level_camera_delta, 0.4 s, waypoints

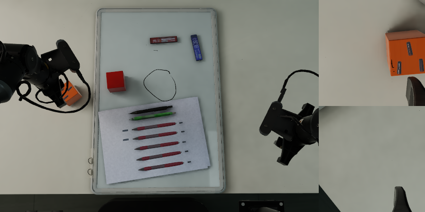R 332 740 67, 1 100 0, 49 -1 87, 39. L -270 747 204, 0 100 2, 54 1 -84, 16. Camera 865, 1 98 20, 100 -1 0

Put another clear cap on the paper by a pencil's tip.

R500500500500500500501 L486559505499497500501
